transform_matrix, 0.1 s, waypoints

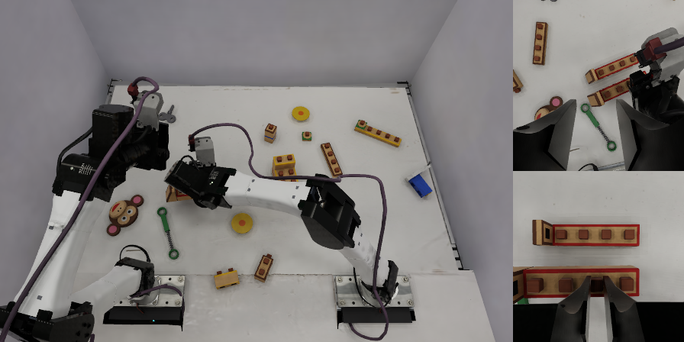R 273 163 99, 70 18 -69, 18 -98 -7, 13. L 263 250 297, 75 -16 -64, -22 -98 -1, 46. Camera -167 21 965, 49 -1 -87, 0 -100 1
right matrix: 0.693 0.183 0.698 0.273 0.077 -0.981 0.180 0.163 0.717 -0.071 -0.693 0.099; gripper: 0.013
left matrix: 0.621 -0.221 0.752 0.263 -0.148 -0.975 -0.164 0.250 0.769 -0.010 -0.639 0.297; gripper: 0.046

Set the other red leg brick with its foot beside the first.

right matrix: 0.695 0.166 0.699 0.271 0.112 -0.986 0.123 0.157 0.710 -0.007 -0.704 0.062; gripper: 0.000
left matrix: 0.623 -0.221 0.750 0.263 -0.143 -0.975 -0.169 0.251 0.769 -0.002 -0.639 0.296; gripper: 0.045
